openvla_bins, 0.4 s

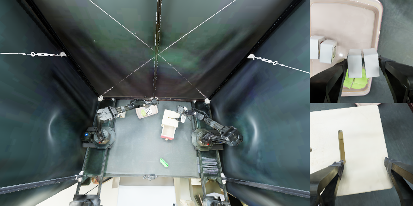R 198 119 1194, -67 10 73, 33 -85 42, 60. L -66 79 1262, 20 35 92, 48 78 -40, 46. Camera 1241, 3 -44 -90

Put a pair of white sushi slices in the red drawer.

128 128 128 128 128 127 255 157 148 85 128 120 85 169
